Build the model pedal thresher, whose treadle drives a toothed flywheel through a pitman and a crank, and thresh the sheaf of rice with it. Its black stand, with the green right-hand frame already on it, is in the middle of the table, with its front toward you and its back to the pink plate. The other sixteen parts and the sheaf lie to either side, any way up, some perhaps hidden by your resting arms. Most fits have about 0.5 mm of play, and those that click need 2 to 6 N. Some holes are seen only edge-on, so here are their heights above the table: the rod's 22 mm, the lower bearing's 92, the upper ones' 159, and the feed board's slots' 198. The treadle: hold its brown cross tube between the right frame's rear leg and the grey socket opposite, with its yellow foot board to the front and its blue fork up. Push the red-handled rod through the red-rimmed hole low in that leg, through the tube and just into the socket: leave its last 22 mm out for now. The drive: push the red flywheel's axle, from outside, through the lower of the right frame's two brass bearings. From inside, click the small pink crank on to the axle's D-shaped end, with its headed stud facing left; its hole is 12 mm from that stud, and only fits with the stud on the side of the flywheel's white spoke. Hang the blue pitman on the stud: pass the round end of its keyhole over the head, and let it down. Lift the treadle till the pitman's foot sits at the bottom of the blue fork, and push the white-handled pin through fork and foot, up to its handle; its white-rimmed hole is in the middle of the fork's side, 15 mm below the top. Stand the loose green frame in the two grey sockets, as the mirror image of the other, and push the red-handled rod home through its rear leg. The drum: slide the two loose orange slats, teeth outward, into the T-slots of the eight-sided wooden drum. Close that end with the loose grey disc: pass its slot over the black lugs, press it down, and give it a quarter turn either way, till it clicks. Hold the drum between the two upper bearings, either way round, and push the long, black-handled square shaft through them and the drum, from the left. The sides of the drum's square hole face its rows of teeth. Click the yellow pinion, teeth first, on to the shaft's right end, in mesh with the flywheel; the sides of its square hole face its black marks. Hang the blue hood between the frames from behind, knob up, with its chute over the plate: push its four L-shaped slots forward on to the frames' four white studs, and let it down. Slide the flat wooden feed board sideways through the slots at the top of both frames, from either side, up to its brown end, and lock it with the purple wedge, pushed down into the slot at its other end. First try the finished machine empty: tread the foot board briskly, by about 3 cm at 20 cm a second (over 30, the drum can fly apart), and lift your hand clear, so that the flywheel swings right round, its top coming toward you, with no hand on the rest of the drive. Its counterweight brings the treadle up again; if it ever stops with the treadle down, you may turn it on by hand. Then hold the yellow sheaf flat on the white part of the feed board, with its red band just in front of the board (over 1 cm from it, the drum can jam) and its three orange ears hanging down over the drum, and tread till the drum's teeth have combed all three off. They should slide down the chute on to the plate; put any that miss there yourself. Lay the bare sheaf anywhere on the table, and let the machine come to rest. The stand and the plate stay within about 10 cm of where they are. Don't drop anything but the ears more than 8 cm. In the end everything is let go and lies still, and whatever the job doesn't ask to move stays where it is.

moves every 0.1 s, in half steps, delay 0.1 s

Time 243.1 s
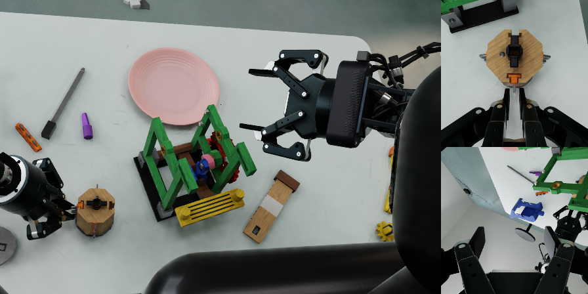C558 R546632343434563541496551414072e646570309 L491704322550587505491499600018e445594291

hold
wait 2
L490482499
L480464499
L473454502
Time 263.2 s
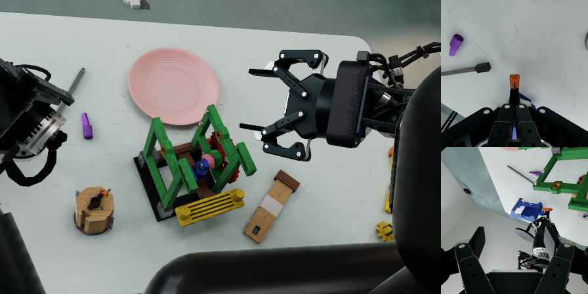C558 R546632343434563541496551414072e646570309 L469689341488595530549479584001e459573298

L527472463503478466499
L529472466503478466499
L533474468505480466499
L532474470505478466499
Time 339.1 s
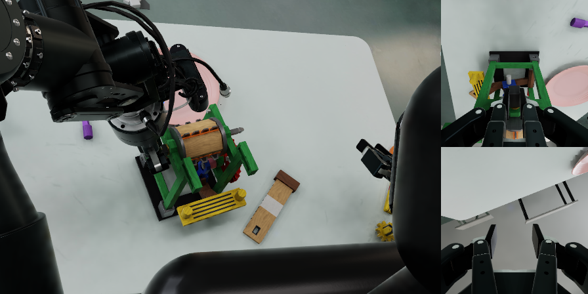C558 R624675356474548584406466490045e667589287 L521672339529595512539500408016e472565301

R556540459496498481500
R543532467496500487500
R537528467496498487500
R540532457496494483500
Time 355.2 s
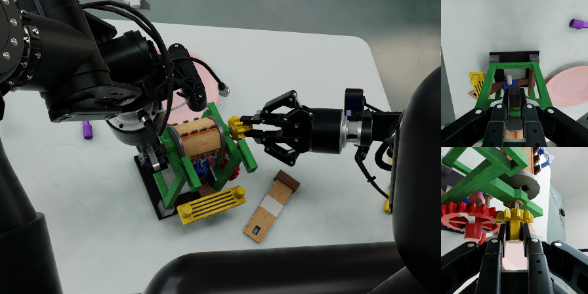C558 R559672357415547522472423558022e654615305 L521672339528595512539500408016e472565301

R496502497488500496490
R496504497485498494490
R498502498485498492490
R499504496483500492490
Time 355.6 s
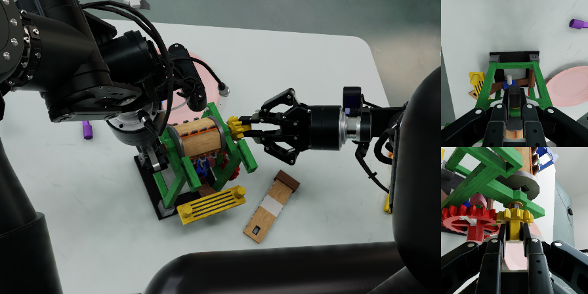C558 R558672357416552517470430565022e653614307 L521672339528595512539500408016e472565301

R499502496489500494490
R499500494495498495490
R499500496506500503490
R496500497515500508490
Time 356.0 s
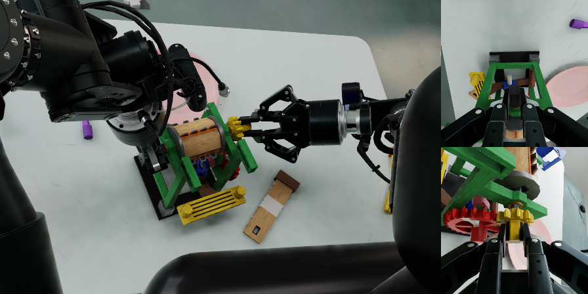C558 R558672357417554515468433567022e652613308 L521672339528595512539500408016e472565301

R498502498509500505490e505500495
hold
hold
hold
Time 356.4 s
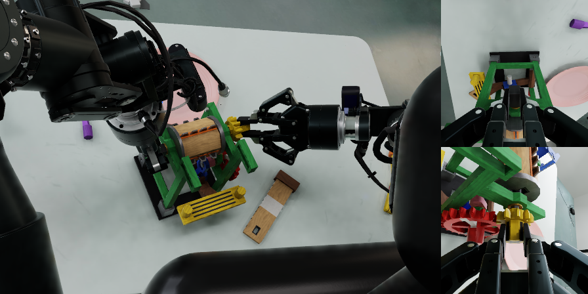C558 R558672357416551518470429564022e653613307 L521672339528595512539500408016e472565301

hold
R497500496 L502500502
R493500495 L506500503
R495500495 L504500503
R496500497
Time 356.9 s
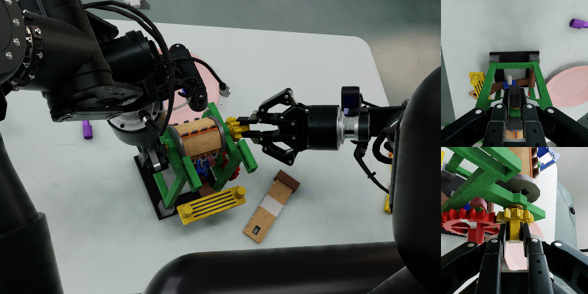C558 R557672357416552518470429564022e653613307 L521672339528595511539500408016e472565301

R496500497
R497500496
R497500496
R496500497
R496500497
R497500496
R497500496
R496500497
R496500497
R497500496
R497500496
R495500495 L504500503
R495500495 L506500503
R495500495 L506500503
R495500495 L506500503
R495500495 L504500503
R495500495 L504500501
R495500495 L506500501
R495500495 L506500501
R495500495 L504500501
R495500495 L504500501
R495500495 L506500501
R495500495 L506500501
R495500495 L504500501
R495500495 L504500501
R495500495 L506500501
R498500498 L504498501
R500500500 L500498498
R500500498500498500514
R500500498500498500508
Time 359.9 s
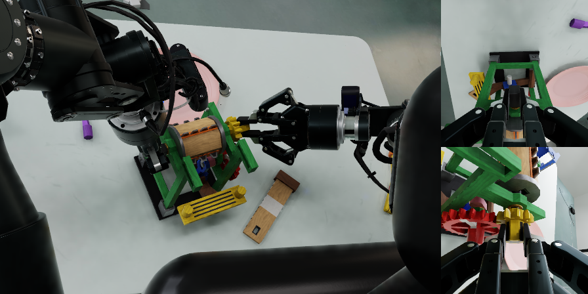C558 R558672357416552518470429564024e653613307 L521672339528595511539499408016e473565301

R500500500500498500505
hold
hold
hold
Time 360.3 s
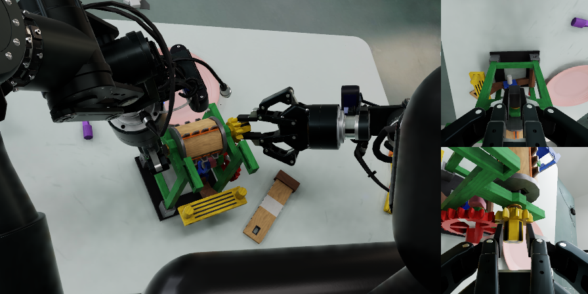C558 R558673357416552517469429564030e653613307 L522672339529595511539499408016e472565301

R513492496
R525484495
R529484496
R518488498
R514490498
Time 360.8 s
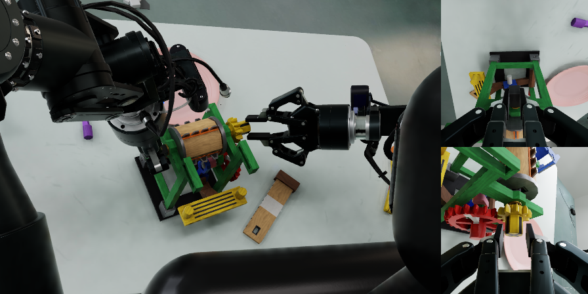C558 R562670356416552517469429564030e655610305 L521672339529595511539499408016e472565301

R514490498
R514490498
R514492498
R512492498
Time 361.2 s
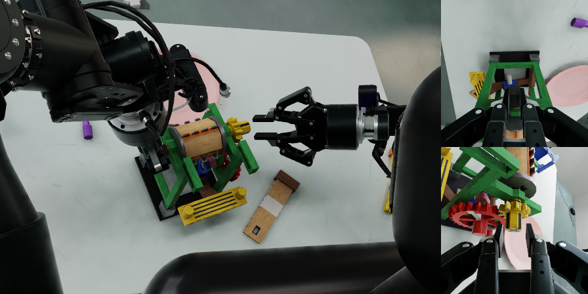C558 R564668355416552517469429564030e657609304 L521672339529595511539499408016e472565301

R514492498
R510492497
R506496499
hold
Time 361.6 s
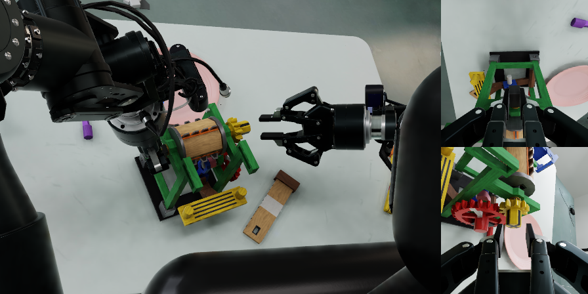C558 R566667355416552517469429564030e658608303 L521672339529595511539499408016e472565301

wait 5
L496500499
hold
hold
hold
hold
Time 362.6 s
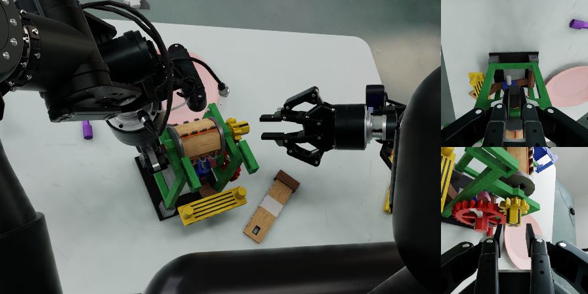C558 R566667355416552517469429564030e658608303 L521672339528595512539500408016e472565301

L502500498500500500518
L502500498500500500518
L502500500500500500515
hold
hold
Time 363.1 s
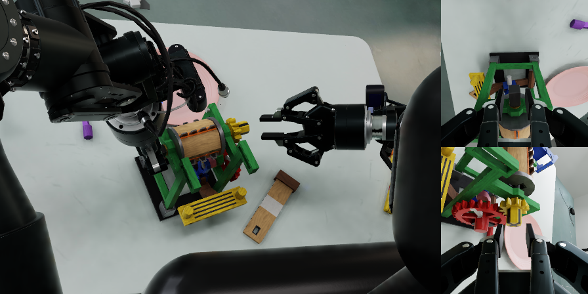C558 R566667355416552517469429564030e658608303 L521672339528595511539500408033e472564300

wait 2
L494480497
L487460494
L484450496
L482450496
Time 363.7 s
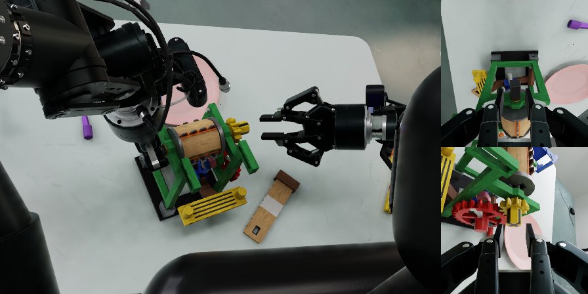C558 R566667355416552517469429564030e658608303 L519666338529595511539499408033e471561298

L490470497
L496490499
hold
hold
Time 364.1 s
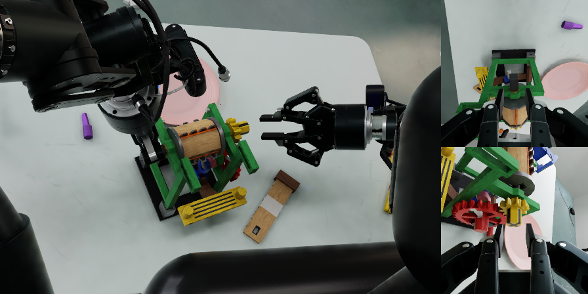C558 R566667355416552517469429564030e658608303 L518662338528595512539500408033e468559295

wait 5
L485510490504506497515
L470522482509512495515
L473544472510510489509
L486560470511510481500
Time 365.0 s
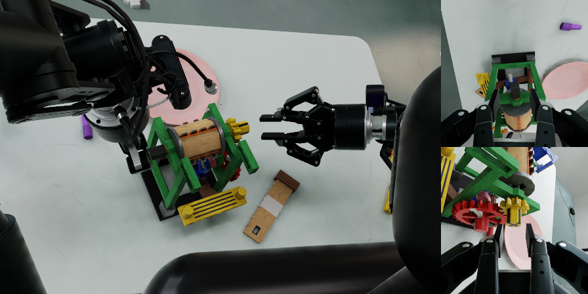C558 R566667355416552517469429564030e658608303 L514666336533593516532505405047e464561294

L490556468506508483500
L502558472504502482500
L517564480507498481500
L518572474505498480500
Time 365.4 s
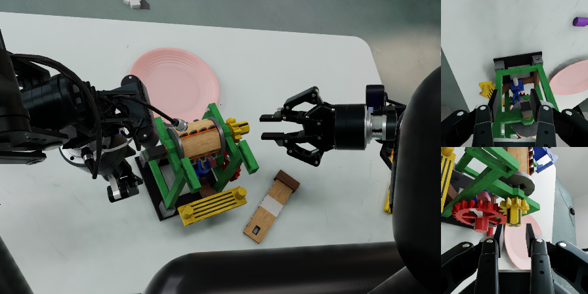C558 R566667355416552517469429564030e658608303 L515678331546586521529507405047e457571295

L524570475503496478500
L529570482501492478500
L530570484501490480500
L534568486499490480500e497590510
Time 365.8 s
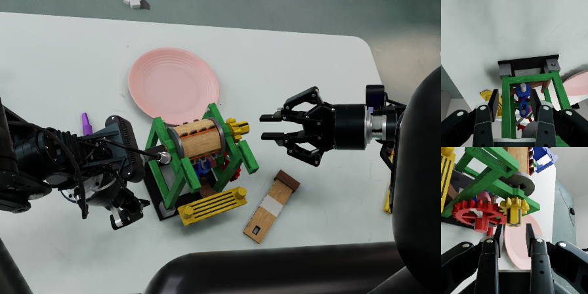C558 R566667355416552517469429564030e658608303 L521691328558578525534505406047e455586299

L534560488498490482500e499586506
L529550494500490486500
L527540498499494492500
L522530503
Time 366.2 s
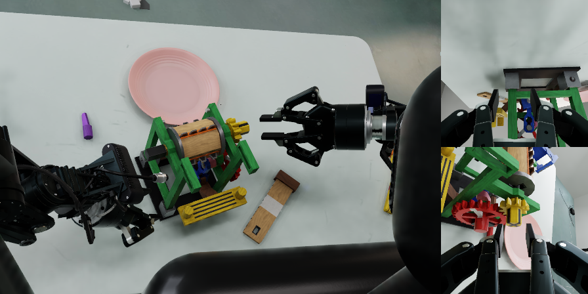C558 R566667355416552517469429564030e658608303 L526701327563572528540501408047e456599300

L519522507501498496500
L517518506
L514516504
L512512504
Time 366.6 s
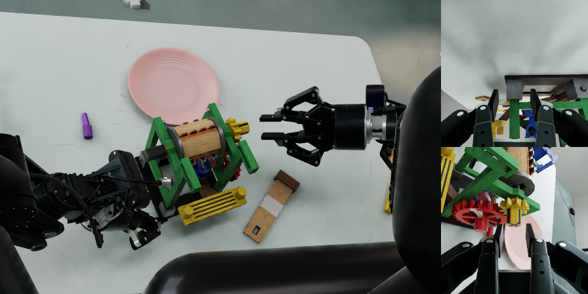C558 R566667355416552517469429564030e658608303 L530705328564571529540501408047e458604301

L511510506
L511510508
L511510508
L507508505
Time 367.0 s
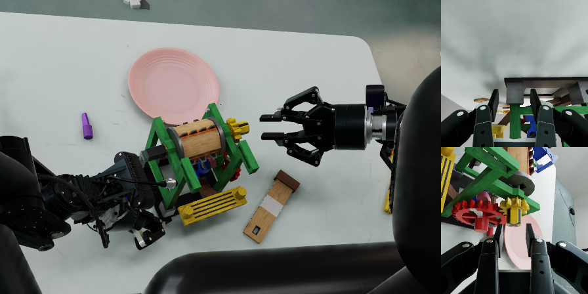C558 R566667355416552517469429564030e658608303 L531707329564571529540501409047e460606302

L506504501
L502502500
hold
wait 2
L502500502500498498463
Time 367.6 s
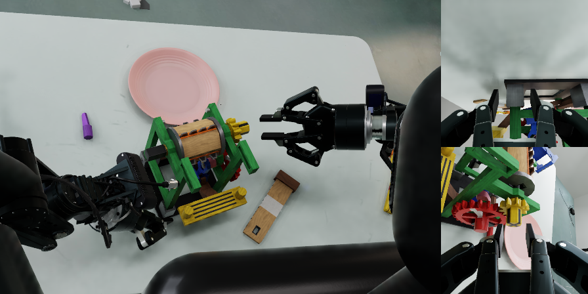C558 R566667355416552517469429564030e658608303 L532707329564571529540501409047e460607302

L500500502500498498463
L500500500500500500474
L500500500500500500485
L500500500500500500485
